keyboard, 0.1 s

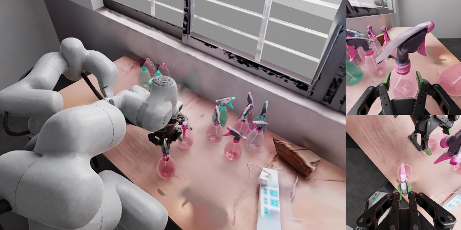R -30 847 617, -1 100 1, 96 1 28, 19. L 67 946 757, 77 31 -55, -58 1 -81, 72. Camera 1049, 0 73 68, 100 0 0

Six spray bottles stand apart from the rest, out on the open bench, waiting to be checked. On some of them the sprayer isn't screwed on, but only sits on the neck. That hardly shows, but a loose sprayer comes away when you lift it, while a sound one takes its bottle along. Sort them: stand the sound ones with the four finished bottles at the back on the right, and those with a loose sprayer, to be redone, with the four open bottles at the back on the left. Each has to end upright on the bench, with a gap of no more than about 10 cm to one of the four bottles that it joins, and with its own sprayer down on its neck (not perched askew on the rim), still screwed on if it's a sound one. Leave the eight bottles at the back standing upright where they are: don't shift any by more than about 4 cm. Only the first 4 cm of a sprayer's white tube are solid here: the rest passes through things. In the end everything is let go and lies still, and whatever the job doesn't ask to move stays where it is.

R> x18 L> a1 r1 x41
